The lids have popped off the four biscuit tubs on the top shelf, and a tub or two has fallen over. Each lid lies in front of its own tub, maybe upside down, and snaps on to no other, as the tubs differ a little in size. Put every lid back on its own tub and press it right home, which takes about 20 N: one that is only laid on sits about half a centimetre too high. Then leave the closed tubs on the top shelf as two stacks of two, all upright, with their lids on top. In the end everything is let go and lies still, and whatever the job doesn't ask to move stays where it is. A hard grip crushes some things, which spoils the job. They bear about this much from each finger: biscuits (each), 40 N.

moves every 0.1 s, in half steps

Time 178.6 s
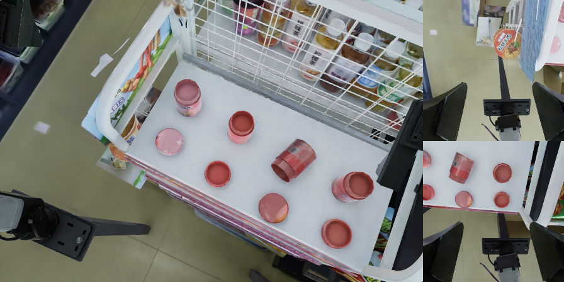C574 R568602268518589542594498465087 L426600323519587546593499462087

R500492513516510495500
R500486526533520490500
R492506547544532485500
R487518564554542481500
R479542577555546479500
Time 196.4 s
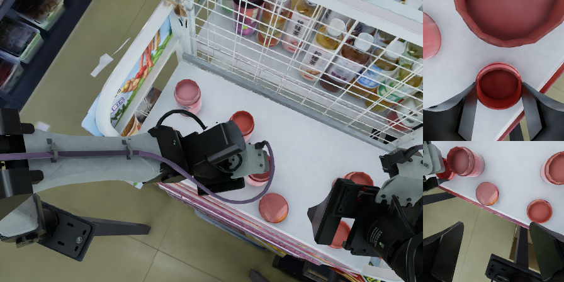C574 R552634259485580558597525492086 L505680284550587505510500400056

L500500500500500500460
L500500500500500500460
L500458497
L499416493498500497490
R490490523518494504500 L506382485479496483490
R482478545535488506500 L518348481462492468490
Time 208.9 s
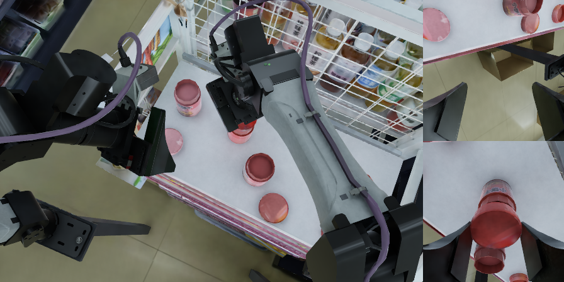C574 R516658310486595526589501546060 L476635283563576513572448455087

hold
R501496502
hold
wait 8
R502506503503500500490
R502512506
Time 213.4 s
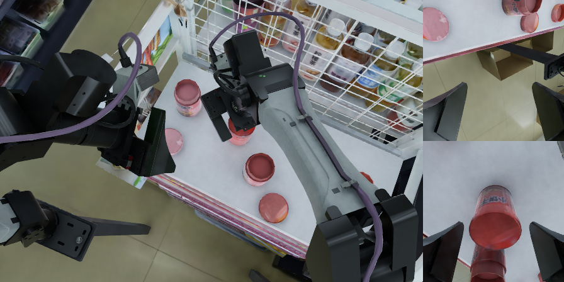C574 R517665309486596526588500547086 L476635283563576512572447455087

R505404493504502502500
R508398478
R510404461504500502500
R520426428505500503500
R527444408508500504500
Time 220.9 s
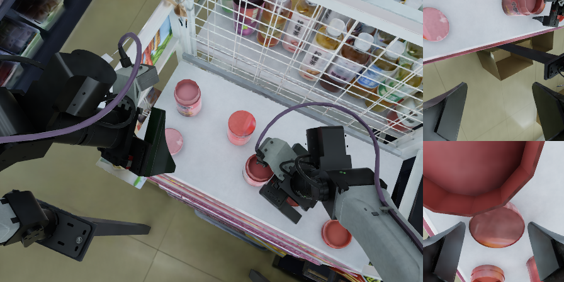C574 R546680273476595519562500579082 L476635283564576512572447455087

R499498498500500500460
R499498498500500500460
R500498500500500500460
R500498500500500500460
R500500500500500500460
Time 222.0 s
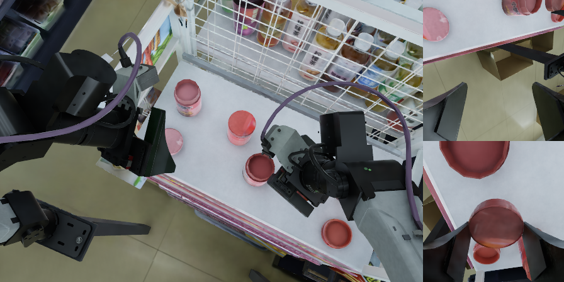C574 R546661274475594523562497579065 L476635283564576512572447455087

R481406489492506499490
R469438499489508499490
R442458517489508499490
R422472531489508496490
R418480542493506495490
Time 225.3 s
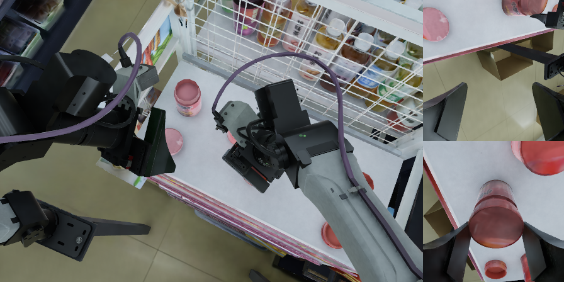C574 R525661284476595520562500578065 L476635283564576512572447455087

R508528497497500500490
R508530491493500498490
R510536484489500496490
R515548473483500495490
R518562465478500492490
R523574454471500489490
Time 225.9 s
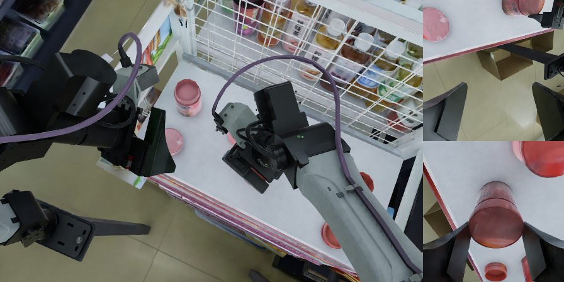C574 R525663284476595519562500578065 L476635283564576512572447455087

R527586443467500488490
R525576445469500489490
R525574445469500489490
R525574445470500488490
R525574445469500489490
R525574445469500489490
R525574447471500489490
R525574445469500489490
R525574445470500488490
R525572447471500489490
R525574445469500489490
R525572447471500489490
R517546466482500494490
R509520485492500499490
R506506495497500500490 L503516520512496506500
R504494502501500502490 L506532543523492513500
R504496502501500502523 L512566567535488526500
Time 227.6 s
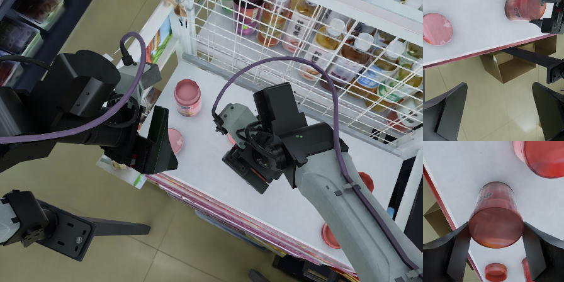C574 R526663284476595519562500578066 L477637285562577517574451454087

R504498502501500502523 L514592583543486535500
R505458496503500500520 L505618588546486543500
R507418489504500502500 L497624594549486546500
R508398491509502505500 L487614587543488542500
R505382493516504508500 L482600578540490537500
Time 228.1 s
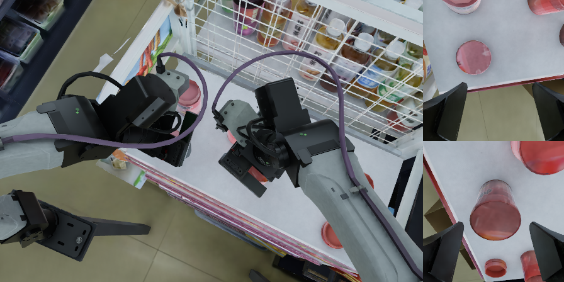C574 R525658285475595521562499578086 L478660298538585536586482451087

R511408466520508512500 L480574559531492529500
R519440437520512515500 L481560543525496521500
R531462397518516516500 L484542528517498515500
R534466384518518519500 L482538516513498513500
R532462388518518519500 L482530509507498512500
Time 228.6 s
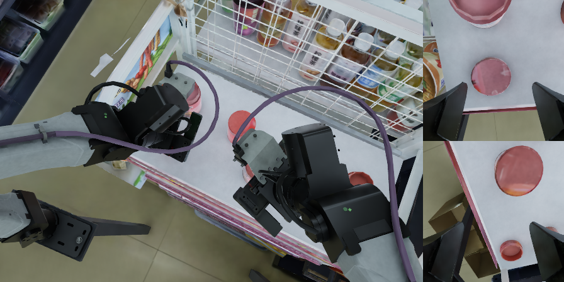C574 R531650266473591531568495573086 L477669304529584545588495453087

R530464392518518519500 L481530505504500512500
R522474409515514519500 L481524502504500512500
R518482420512510516500 L480520500503500510500
R507494457504506512500 L480518500503500510500
R498506484496502508500 L480516500503500510500
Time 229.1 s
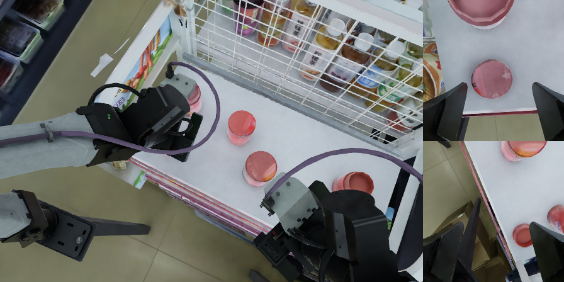C574 R536645253470584545574491567086 L477670304529584545588496453087

R495510497492502506500 L479516499503500510500
R495506497495500507500 L479516499503500510500
R495496497501500507500 L482514499502500509500
R495492497503500508500 L490508500502500506500
R495492497502500509500 L496504501
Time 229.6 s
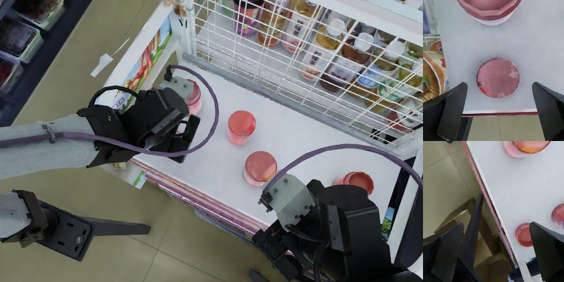C574 R536648253470586541574494567086 L475672304525585546588500453087

R496492498503500508500
R496492498503500508500
R496492498
R497494500
hold
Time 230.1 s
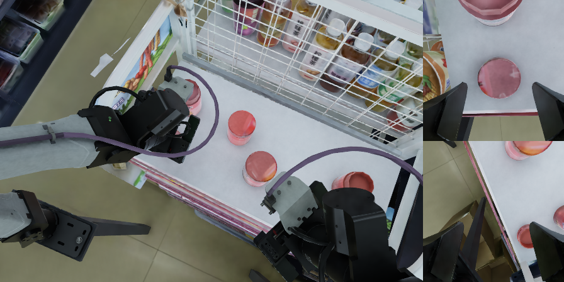C574 R535647252467585542574496567086 L475672304525585547588500453087

hold
hold
L507512502500500497500
L511526504503500495500
L508536504502500496500
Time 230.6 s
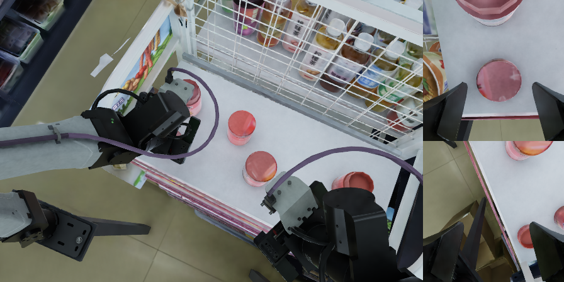C574 R535647252467585542574496567086 L475675304525585547588500452087

L504536502500500497500
L505524503500500497500
L504516502
L504506502
L504502502
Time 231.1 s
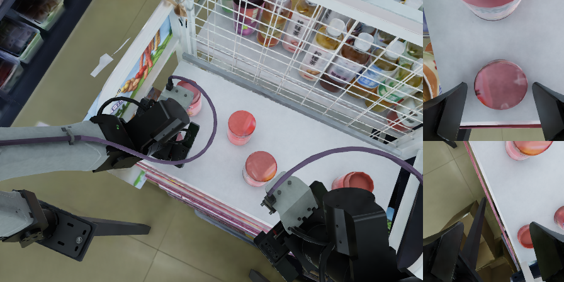C574 R535647252467585542574496567086 L474680304524585546588501452087

L505498503
L502498503
hold
L501500502498500501495
L501500502498500501495
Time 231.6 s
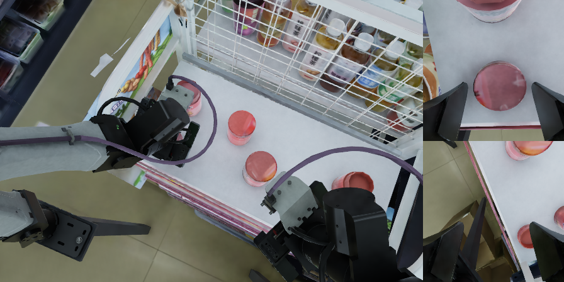C574 R535647252467585542574496567086 L474681304525585547588500452084

hold
L501496502
L504496502
L503496500
L503496500
L503496500
L504496502
L503496500500500500495
hold
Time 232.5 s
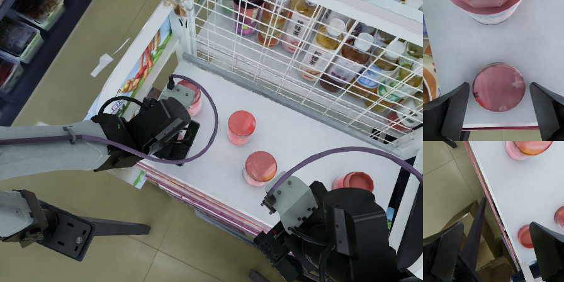C574 R535647252467585542574496567086 L475680304525585547588500452079

L499500498498500501460
L497500500498500501460
L500500500500500500460
L500500497500500500460
L502500499499500498460
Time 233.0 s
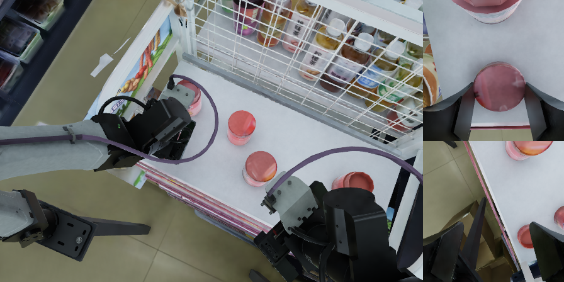C574 R535647252467585542574496567086 L475680304525585547588501452062

hold
L496464498
L495430497
L492394499500494500490
L487374503502488499490
L488370514503480498490
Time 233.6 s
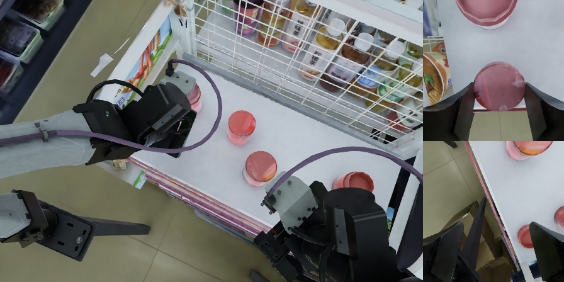C574 R535647252467585542574496567086 L476665305526584547588499453062

L486378521503474500490
L493414539499470506490
L497446551497470510490
L506476572496468511490
L511494585494468512490
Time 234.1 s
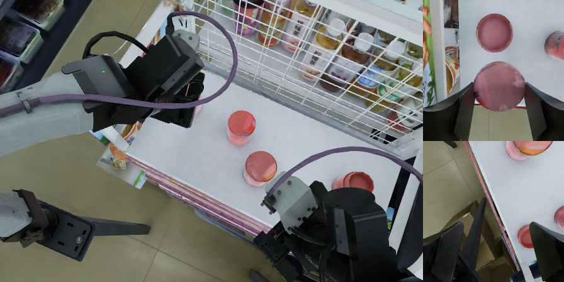C574 R535647252467585542574496567086 L481649315519585550594499465062

L519496592497470505490
L525492590501474502490
L515516564503480500490
L507538541503486500490
L496544518503490500490
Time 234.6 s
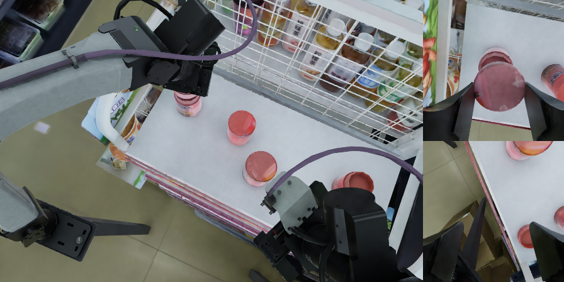C574 R535647252467585542574496567086 L486651328513586550597500474062

L497538515504490499490
L493534511504490499490
L493530511503492500490
L493526511503492500490
L494522512503492500490
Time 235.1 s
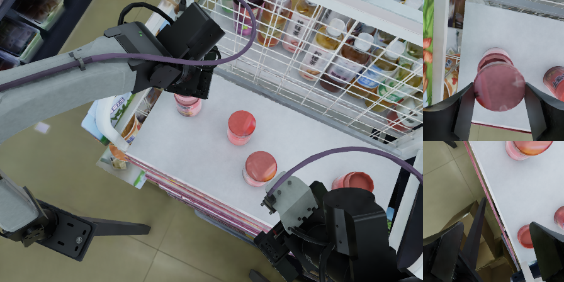C574 R535647252467585542574496567086 L486654328513586549597500475062

L493520511503492500490
L493518511503492500490
L493518511504492499490
L493518511504492499490
L493514511503492500490
L496506508503494500490
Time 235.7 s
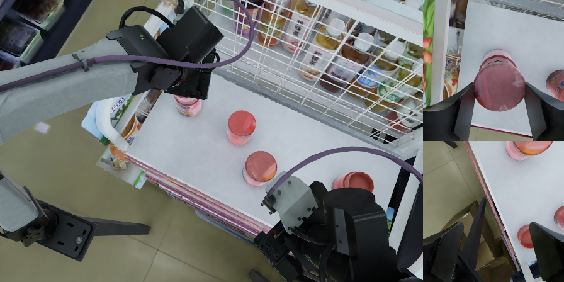C574 R535647252467585542574496567086 L485656329511586550597500478062

L499500506
hold
hold
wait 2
L503508498500502500490
L506514498502502499490
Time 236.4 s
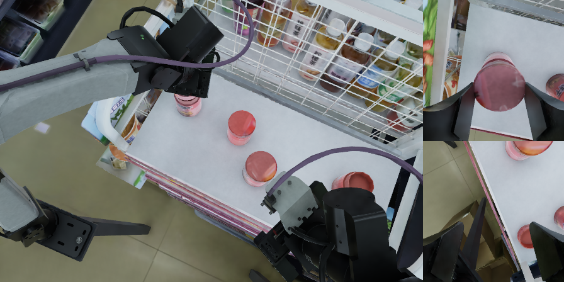C574 R535647252467585542574496567086 L485657329511585552598500479062

L508520497
L509522495
L508522497
L502526496500502500490
L501530494497502502490
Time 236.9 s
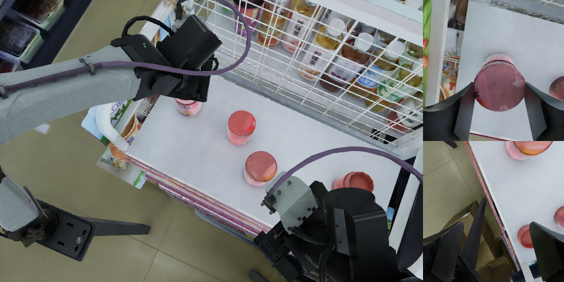C574 R535647252467585542574496567086 L485661329511585552598500479062

L498532491495502504490
L492540483492504509490
L485552474487504513490
L471572459478504520490
L457592445470504526490
